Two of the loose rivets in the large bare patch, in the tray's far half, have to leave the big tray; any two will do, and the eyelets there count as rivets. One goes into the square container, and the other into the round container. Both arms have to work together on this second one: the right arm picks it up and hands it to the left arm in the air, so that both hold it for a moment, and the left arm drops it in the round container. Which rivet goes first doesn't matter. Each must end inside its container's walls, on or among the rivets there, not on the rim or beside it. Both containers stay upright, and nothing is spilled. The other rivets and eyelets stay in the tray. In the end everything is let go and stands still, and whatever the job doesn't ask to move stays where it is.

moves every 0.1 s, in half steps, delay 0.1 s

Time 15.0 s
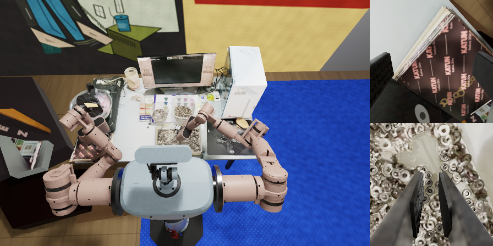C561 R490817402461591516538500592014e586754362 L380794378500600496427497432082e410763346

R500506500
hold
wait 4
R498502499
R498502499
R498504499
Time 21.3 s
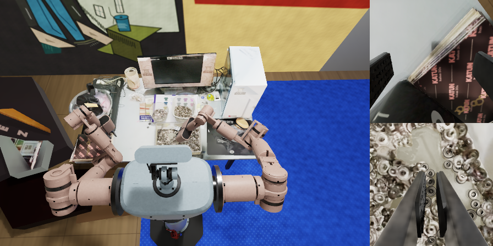C561 R489819402461591516538500592009e585755361 L389799385505600501431504428082e411765343

L583530524503494482500e505516478
L591528517500492478500e505516478
L594526509499492478500e505516478
L588524503496492479500e505514478
L583518498495492481500e506512481
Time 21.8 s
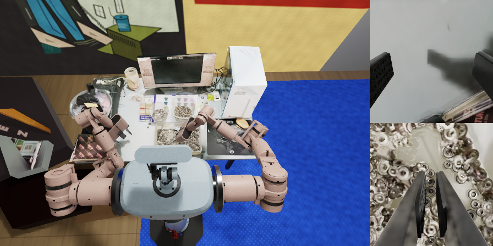C561 R489819402461591516538500592009e585755361 L412806390522597503440516421082e412769338

L570514495494494482500e504510484
L552510494495496487500e503508488
L530504495497496492500e501504492
L512502497e502502496
hold
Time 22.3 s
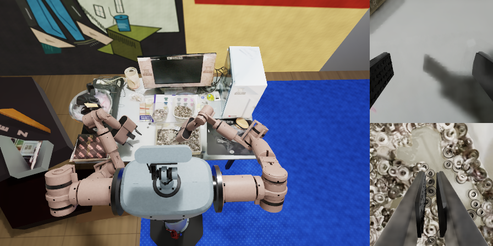C561 R489819402461591516538500592009e585755361 L425809389533594500447519418082e413771335

hold
hold
hold
R498496499 L506496502501496494460
R497492501 L509492504501492487460
R497486501 L516490504500488480463
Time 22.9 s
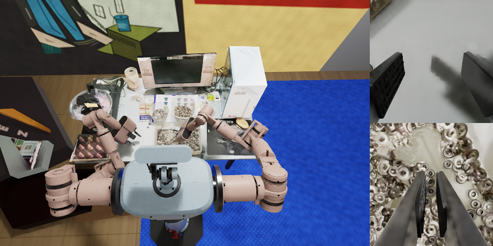C561 R489819402461591516538500592009e586755361 L426808389536593501449521417052e414772334

R497480501 L519488506500484474475
R493466501493508510492 L528480510499482471489e493508491
R490454502486514522492 L537476511499482471500e495508491
R491452505484516528492 L540472513502484470500
R491452505482516527492 L542472513502482470500
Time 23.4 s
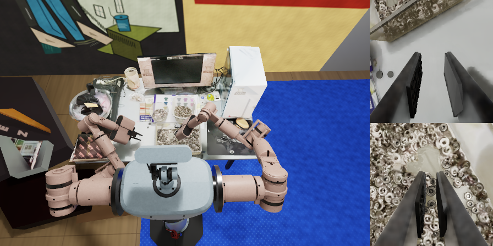C561 R488811402453587513543510590009e588755361 L434803392557582508468531410021e414772332

R488452503483516525492 L544470514501482472500
R485452505483516525492 L544470514499484471500e510508482
R485452505484516528492 L544470514500484470500e504512476
R484452506484516528492 L540472513501484472500
R484452506483516525492 L542470513501482472500
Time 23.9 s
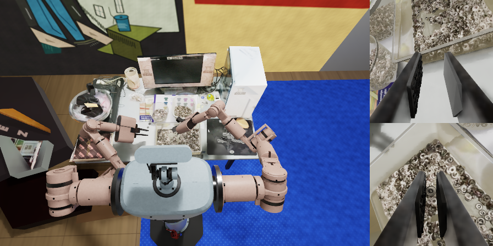C561 R484798403434575508550536579009e593758358 L445795396574564519493537407021e419773328

R482452506482516527492 L547468513501482472500
R481452505484516528492 L547468513499482471500e517512459
R481452505482516527492 L547468513500482470500e511518455
R480452507483516525492 L543472512502484470500
R480452507483516525492 L543472512499482471500
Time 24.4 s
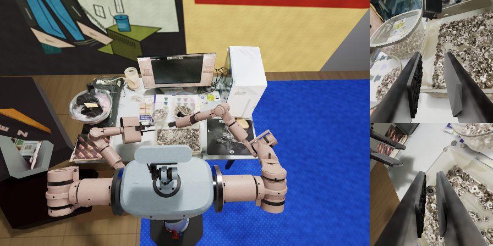C561 R478785404419558509549560563009e594763354 L456787400584543534519536408021e426774319

R478452506484516528492 L547468513499482471500
R475452507484516528492 L547468513501484472500e504518439
R481460505486512522492 L537476509501486477500e497520445
R483468504489510517492 L528484505499490482500
R490484502493506510492 L516492503499494491500
